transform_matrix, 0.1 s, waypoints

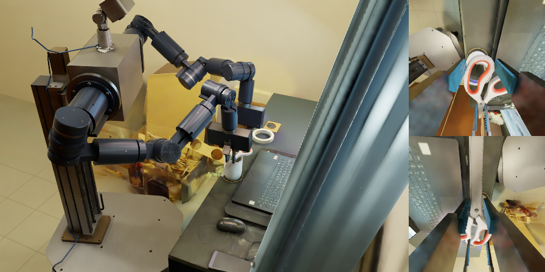R 447 -39 150, 5 16 -99, -96 28 0, 20. L 481 93 147, -5 -16 -99, 96 -28 -1, 44. Camera 478 -1313 1131, -9 82 -56, 99 10 0
right matrix: -0.272 -0.961 0.045 0.447 -0.947 0.276 0.162 -0.039 -0.168 0.001 -0.986 0.150; gripper: 0.020
left matrix: 0.279 0.959 -0.055 0.481 0.946 -0.284 -0.158 0.093 -0.167 -0.007 -0.986 0.147; gripper: 0.044

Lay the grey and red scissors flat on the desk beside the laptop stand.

right matrix: -0.274 -0.961 0.042 0.447 -0.947 0.277 0.164 -0.039 -0.169 0.005 -0.986 0.150; gripper: 0.038
left matrix: 0.278 0.959 -0.052 0.480 0.946 -0.283 -0.157 0.093 -0.165 -0.006 -0.986 0.146; gripper: 0.030
